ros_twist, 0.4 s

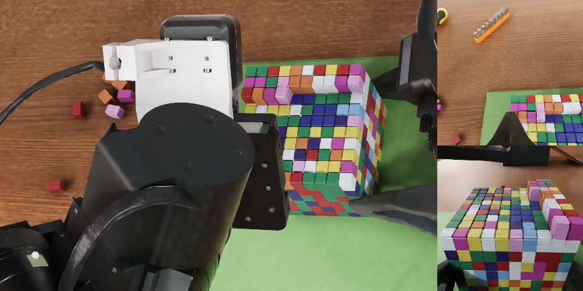R 326 10 28, -2 99 -14, 100 2 0, 81. L 327 89 98, 86 10 -49, 5 -99 -13, 0. Camera 25 -203 698, 37 41 -83, 18 -91 -37

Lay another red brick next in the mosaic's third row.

right_twist: {linear: {x: 0.000, y: 0.000, z: 0.000}, angular: {x: 0.00, y: 0.00, z: 0.00}}
right_gripper: {position: 0.078}
left_twist: {linear: {x: -0.001, y: 0.067, z: -0.016}, angular: {x: -0.08, y: 0.67, z: 0.29}}
left_gripper: {position: 0.000}
